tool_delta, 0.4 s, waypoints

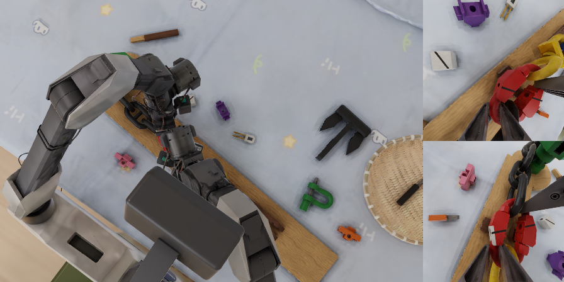R -71 1136 169, -15 94 31, 33 -25 91, 15. L -113 1139 248, 4 97 -26, 19 -26 -95, 15. Camera 1190, 0 98 18, 100 0 0

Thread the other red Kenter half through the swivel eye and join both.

R499496502500501501485 L497503506500498500485
